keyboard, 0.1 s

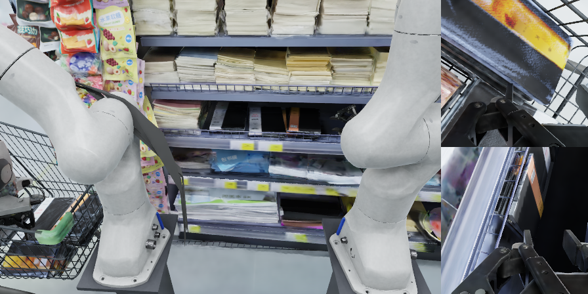R 373 596 929, -45 39 80, -22 -92 32, 40. L -717 814 639, -5 96 -29, -90 -17 -41, 71. Camera 700, -3 59 81, 100 5 0

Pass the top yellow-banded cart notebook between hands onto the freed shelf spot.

L> f1 s1 x1
